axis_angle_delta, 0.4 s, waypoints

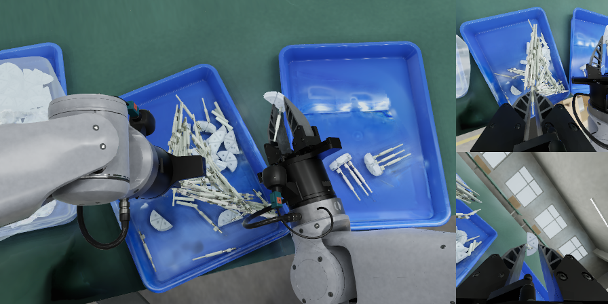R 458 -79 139, 98 20 9, 6 -64 76, 19. L 349 81 129, 16 -23 -96, -1 -97 23, 3. Camera 105 15 887, 36 -2 -93, -5 -100 0

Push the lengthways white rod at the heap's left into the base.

right position: 0.0 0.0 0.0; rotation: 0.36 0.59 0.72 0.1; gripper: 0.0
left position: 2.4 -4.3 2.5; rotation: -0.93 -0.01 -0.37 5.6; gripper: 0.0
